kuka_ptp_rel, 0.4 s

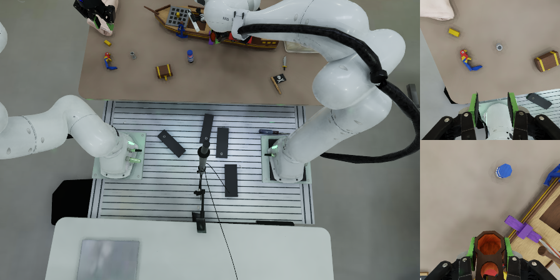R joints 42 -1 -2 -118 2 121 -75, 422 -40 164, 2 9 -100, 90 44 6, 41. L joints -43 -36 31 -132 18 99 -11, 388 381 252, 0 0 -100, -18 -98 0, 45. Camera -240 -26 1003, 25 0 -97, 3 -100 1

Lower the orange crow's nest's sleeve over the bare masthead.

R: PTP_REL {A1 -4.50, A2 2.07, A3 -4.79, A4 4.18, A5 25.21, A6 -2.69, A7 -18.06}
R: GRIP(0.3)
L: GRIP(45.2)
